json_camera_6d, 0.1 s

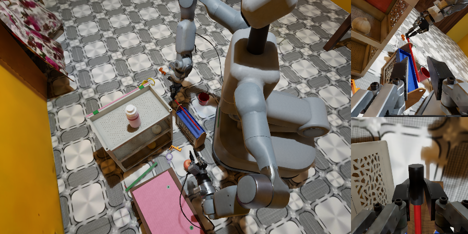R -19 -145 1415, -21 61 76, 80 -33 49, 18. L 90 182 1055, -27 -74 62, 71 -59 -39, 23. Camera 1366, 0 -50 -87
{"right": {"position": [-0.019, -0.145, 1.415], "rotation": [-0.555, -0.718, 0.421, 0.804, -0.333, 0.492], "gripper": 0.018}, "left": {"position": [0.090, 0.182, 1.055], "rotation": [-0.652, -0.329, -0.683, 0.708, -0.587, -0.393], "gripper": 0.023}}

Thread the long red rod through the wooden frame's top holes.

{"right": {"position": [-0.012, -0.140, 1.413], "rotation": [-0.556, -0.714, 0.425, 0.805, -0.334, 0.491], "gripper": 0.000}, "left": {"position": [0.090, 0.182, 1.055], "rotation": [-0.651, -0.330, -0.683, 0.708, -0.587, -0.392], "gripper": 0.024}}
